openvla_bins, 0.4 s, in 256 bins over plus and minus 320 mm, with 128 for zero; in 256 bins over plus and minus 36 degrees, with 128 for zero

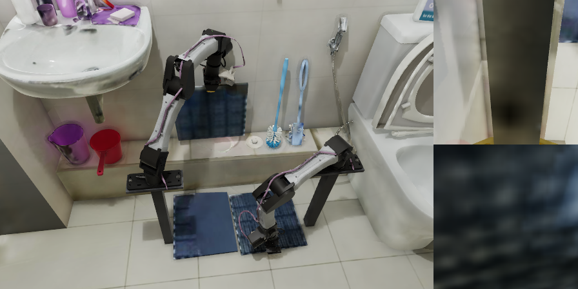R 269 454 1498, 25 50 83, -8 -84 53, 94. L -29 -239 1349, -12 64 76, 10 77 -63, 10. Camera 1212, 0 -67 -74

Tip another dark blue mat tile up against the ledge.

126 116 140 131 126 129 255 128 134 134 127 128 128 0
